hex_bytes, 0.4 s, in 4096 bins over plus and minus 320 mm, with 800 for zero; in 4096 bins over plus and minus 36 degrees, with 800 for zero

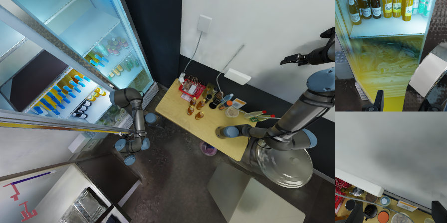R 666 521 411, 6 89 46, 99 1 -16, 88. L -524 891 -4, -61 57 54, 67 0 75, 45. Camera 1226, -9 96 26, 100 9 0

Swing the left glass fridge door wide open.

8008008008008008000007F37DD7F18077E47F07D3
